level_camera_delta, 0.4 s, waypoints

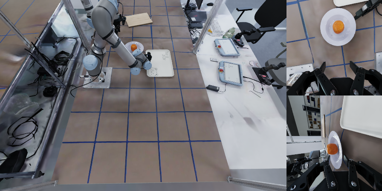R -49 943 1020, -33 37 87, 13 93 -35, 50. L -242 829 1166, 0 100 0, -13 0 -99, 81. Camera 1005, 1 88 48, 100 -2 0

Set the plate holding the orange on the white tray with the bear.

R492512524500500500499 L499500501500500500501
